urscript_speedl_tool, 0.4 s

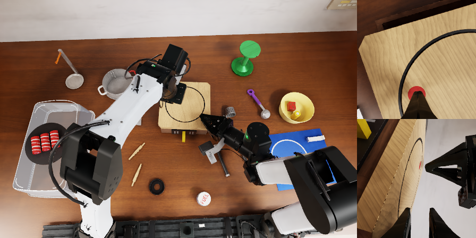R 83 686 268, -75 20 63, -24 -97 3, 18. L -24 688 356, 10 95 30, 95 -1 -30, 0. Camera 796, 0 93 36, 100 0 0

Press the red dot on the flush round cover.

speedl(in_tool([0.000, 0.000, 0.000, 0.00, 0.00, 0.00]), a=5) # right
rq_move(207) # right
speedl(in_tool([0.000, -0.001, 0.011, 0.00, 0.02, 0.00]), a=5) # left
rq_move(255) # left
